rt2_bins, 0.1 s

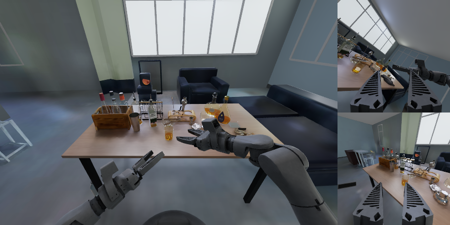R 388 -62 268, 70 59 -40, 65 -76 0, 79. L 268 81 264, 69 -71 14, -63 -49 60, 103. Base. Camera -117 23 696, 87 -1 -50, -2 -100 -1

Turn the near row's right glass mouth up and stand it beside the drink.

0 128 128 128 128 128 128 83 128 128 128 128 128 128 33 132 128 128
